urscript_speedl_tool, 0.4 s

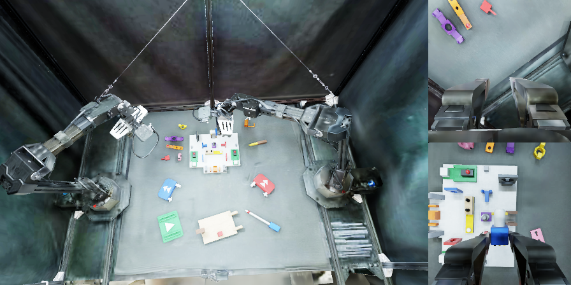R 3 933 507, -31 95 -3, -7 1 100, 24. L -328 864 460, 0 100 0, -63 0 -78, 25. Camera 1036, -2 90 43, 100 2 0

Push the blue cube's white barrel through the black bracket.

speedl(in_tool([0.044, 0.016, 0.040, -0.01, 0.02, 0.03]), a=5) # right
rq_move(255) # right
speedl(in_tool([0.000, 0.000, 0.000, 0.00, 0.00, 0.00]), a=5) # left
rq_move(155) # left
